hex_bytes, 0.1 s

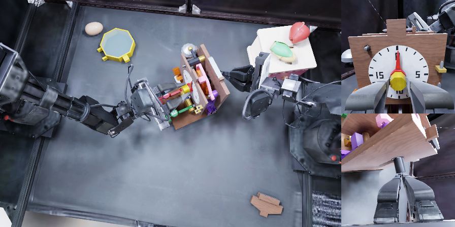R 147 576 252, -82 39 42, -9 -81 58, 0. L 28 581 204, 90 0 43, 43 4 -90, 22. Camera 718, -1 97 23, 100 1 0

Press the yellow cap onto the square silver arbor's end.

800800800800800800FFF8007FA8078137FC7FF6A6
